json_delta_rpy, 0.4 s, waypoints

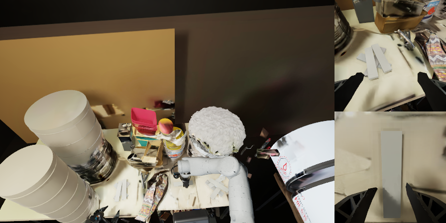R 420 -56 32, 0 0 -100, 100 -1 0, 49. L 252 407 173, 75 -30 -59, -37 -93 0, 82. Camera -63 68 1275, 70 -4 -71, -9 -100 -3

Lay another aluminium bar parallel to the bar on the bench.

{"right": {"position": {"x": -16.8, "y": -95.8, "z": 34.7}, "rotation": {"roll": 0.5, "pitch": -0.5, "yaw": -15.8}}}
